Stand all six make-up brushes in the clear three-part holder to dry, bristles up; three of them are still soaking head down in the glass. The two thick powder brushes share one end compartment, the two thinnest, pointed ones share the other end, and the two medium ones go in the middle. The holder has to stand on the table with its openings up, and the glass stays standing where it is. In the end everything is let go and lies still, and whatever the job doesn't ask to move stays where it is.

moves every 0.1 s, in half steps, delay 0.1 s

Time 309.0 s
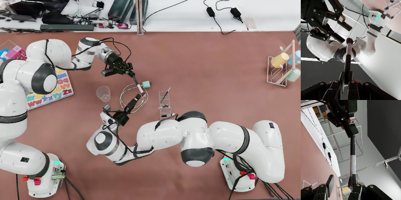C565 R491742368561489578516405474039e547696298 L483729389571487431566547558011e386672352

R507472533509488500500 L507518504
R507474531509488500500 L504520500
R508476531509488500500 L503518499
R512476533510488498500 L503514499
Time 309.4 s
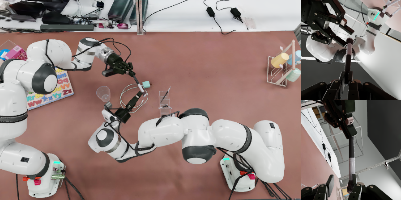C565 R492742370560489579517405474039e548693300 L484730389572485432566547559011e386673352

R514474534510490498500 L501508498
R515474535510490498500 L499504497
R512474533509490500500 L497500496
R509476530509490500500 L497498496
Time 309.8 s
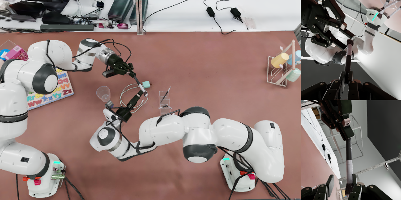C565 R493741372560488579516405474039e549691301 L484731390573486433565547560011e386673352

R507476526509490500500 L497498494
R506478523509492500500 L496498495
R503482520509492500500 L497498496
R499482515509490500500 L496500498
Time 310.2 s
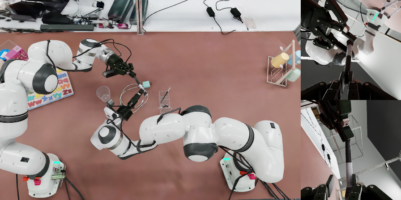C565 R494740374560488579517405473039e549690301 L484731389572486432565547559011e386673352

R499486511507490499500
R500488509504492497500
R500492509502494496500 L499504497
R501494507 L499504497
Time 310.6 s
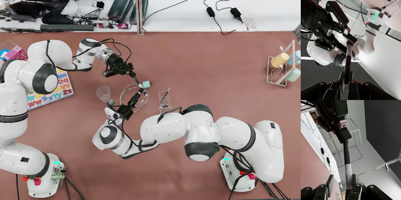C565 R494738375557485581518406470039e550688302 L484731389571486431566547559011e386673352

hold
R501508498
R499510493
R497510492
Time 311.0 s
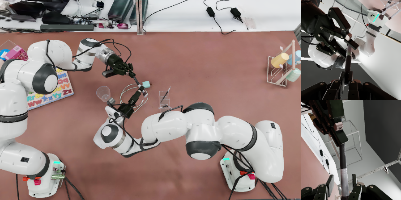C565 R494737376556485582518406471039e551686302 L483731389571486431566547559011e386673352

R497508492
R497506494
R498504495
R497504496
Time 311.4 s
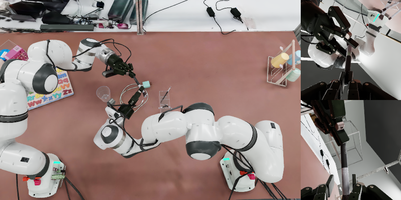C565 R494738375556485582518406471039e551686302 L483731389571486431566547559011e386673352

R499504497
R499504497
R499504497500502500460
R499504497500502500460
R499502497500502500462
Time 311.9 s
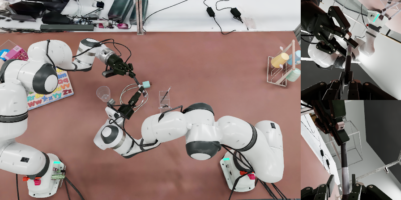C565 R494738375556485582517406471021e551686302 L484732389572487431565547559011e386673352

R498504499500502500479 L502494501
R498504499499502502484 L503492499
R498504499500502500484 L503492499
R498504499500502500484 L503492499
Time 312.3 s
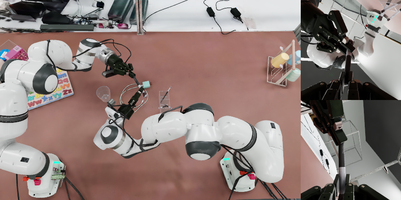C565 R494738375556485581518406470016e551687302 L484732389572487432565547559011e386673352

L503492499
L503492499
L503492499
L503492499
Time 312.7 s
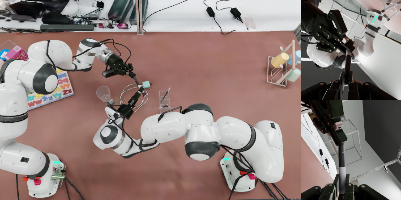C565 R494738375557484581518406470016e550688302 L484732389572487432565547559011e386673352

L503494499
L503494499
R500504500 L503494499
R500504500 L503494499
R500504500 L503494499
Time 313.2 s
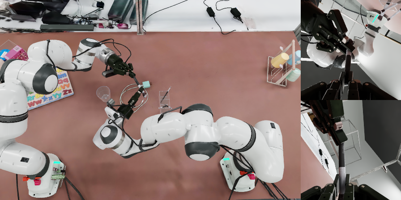C565 R494738375557484581517406470016e550688302 L484731389572487432565547559011e386673352

R500504500 L503494499
R499504502 L502494501
R499504502 L502494501
R499504502 L502496501
R499504502 L500496500
R499504502 L500496500
R499504502
R499506502
R499506502 L500498500498500499521
R497506501 L500498500498500499521
R497506501 L490494515498500499521
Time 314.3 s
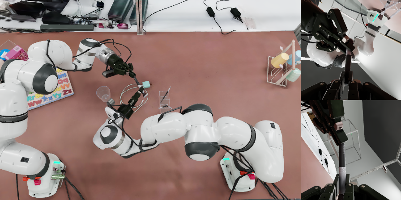C565 R494739375557485581517406471016e550688302 L484730389572485432566547559021e386673352

L476500528501500503510
R507488499 L459508548
R508484497 L447510562
R517486480502502501490 L424524550509500509500
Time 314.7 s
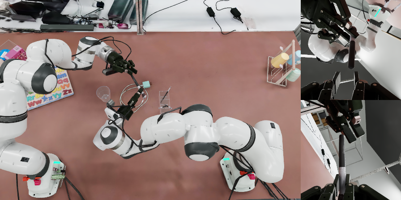C565 R493740375556486582517405472016e550688301 L484725391572483432566547559031e385672352

R526490459498502499490 L405540534511500513500
R525490461 L422550515511502513500
R520478454495502493490 L423562484516504517500
R516464452489502487490 L424568455518504521500
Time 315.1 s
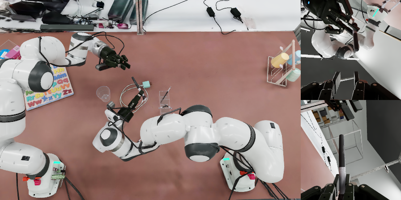C565 R494741370557487581516405474016e550688300 L474724397573486434564548560031e381671352

R514454448482504482490 L419574435522504523500
R513456459485502485490 L430564445522502518500
R511452458483502484490 L428566444524500519500
R511450454481502481490 L424572442525500522500
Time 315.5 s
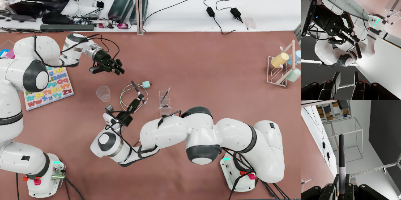C565 R494738364558490581508402482016e550686298 L466728390573493432562549561031e379664348

R512450452478504477490 L419576439526500523500
R511448445474504473490 L420574442526502520500
R511446440468504470490 L422570446524502519500
R515450442465504468490 L439560461521502516500
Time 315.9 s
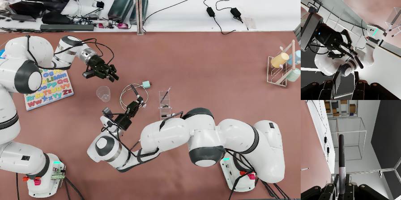C565 R493733357558493581496400494016e551683296 L459732382573501432559549564031e378658344

R519454447463504467490 L455552478519502512500
R523462456463504467490 L465546489516502508500
R527466462463504467490 L471546496514504507500
R531474471463502467490 L471548498514504507500
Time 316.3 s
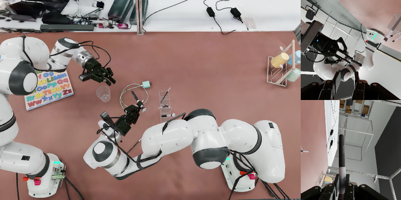C565 R494729349560500580480403515016e553680293 L456733379574505433557549566031e377654340

R535478476463502467490 L470548500514504507500
R540482480462500464490 L475538500512504507500
R544484485462500464490 L484526501507504504500
R549486492461498466490 L493514501
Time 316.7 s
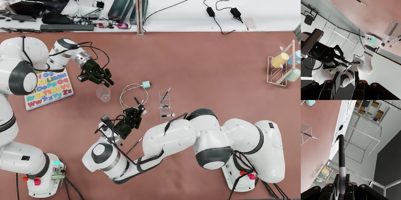C565 R496729344562507579462415537016e554677293 L453738379573511432556547568031e377653340

R552488496461498466490 L500506500
R554492501461496466490 L504504502
R554496504460494468490 L504502502
R556504509462492469490 L501502503
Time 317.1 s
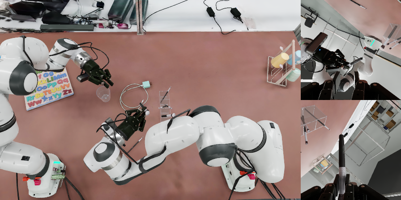C565 R501730342564512576449433554016e556673295 L453739378572512432557547568031e377653340

R559508513462492469490 L500502504
R564512520462490469490 L499502506
R568518525459490470490 L500500504
R574526535459490470490 L500500504
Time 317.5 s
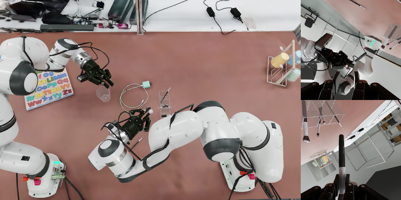C565 R506735344565518574438456565016e560668299 L453739378572512432557547568031e377653340

R580530542459488470490
R583536548461488471490
R587538550465488472490
R575526537473490479490
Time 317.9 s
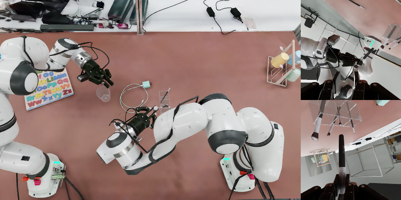C565 R514743350565524572431481569016e564664304 L453739379572512432557547568031e377654340

R566524530479490484490
R557522521482490486490 L499496497
R550522517483490489490 L499496497
R546518515487492491490 L499496497
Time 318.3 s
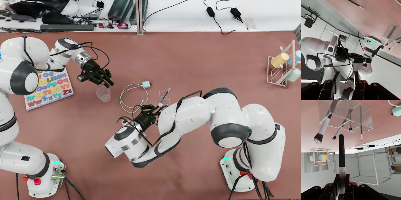C565 R520750355565527571428494569016e566662308 L453739379572512432557547568031e377654341

R541510513490494493490 L499496497
R534504509494494495490 L499496497
R528502503496496498490
R522502500
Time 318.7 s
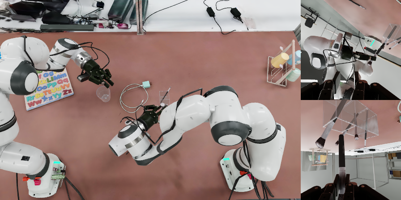C565 R523754356565528570427499568016e567662309 L453739379572511431557547568031e377654341

R522504500
R521506502
R521510502
R521508502
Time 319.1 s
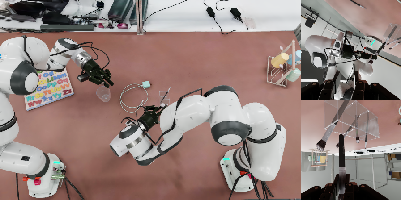C565 R523755356565528571426500567016e567662309 L453739379572511431557547567031e377654341

R519504503
R519502503
R517500502
R517500502
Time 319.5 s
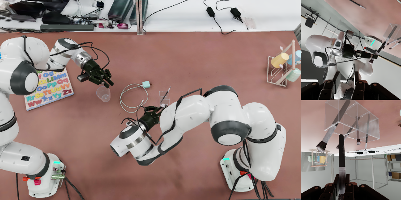C565 R524756356565528571426501567016e567662309 L453739379572511431557547567031e377654341

R517500502
R517498502
R512496502
R506494501
R501490503
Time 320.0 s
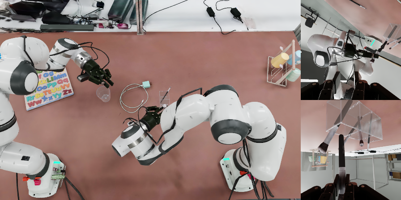C565 R526757356565528570427501568016e568662310 L453739379572511431557547567031e377654341

R499488502
R496490503
R498492504
R498496504
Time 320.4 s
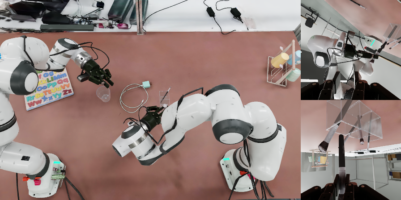C565 R526756356565528571426500568016e568661310 L453739379572511431557547567031e377654341

hold
R498502504
R496502503
R496502503
R496502503
R496502503
R496502503
R496502503
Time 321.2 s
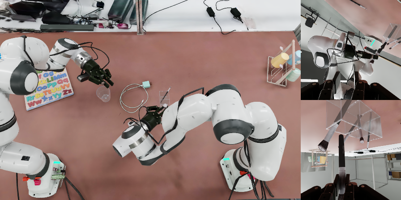C565 R526756356564528571426499567016e569661310 L453739379572511431557547567031e377654341

hold
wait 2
R498524499
R496546498
R496572495499500497490
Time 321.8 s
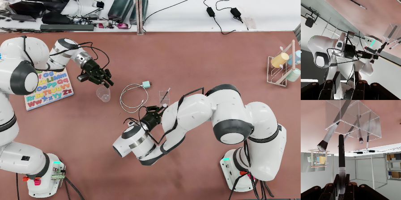C565 R526757356564529571425500567016e568662310 L453739379572511431557547567031e377654341

R494584495
R494568495
R490560493
R487552491
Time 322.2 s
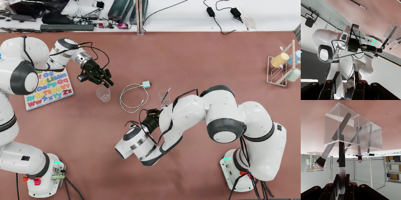C565 R527768356563528572425502566016e564666312 L453739379572511431557547567031e377654341

R487542491
R489538492
R488532493
R487528495
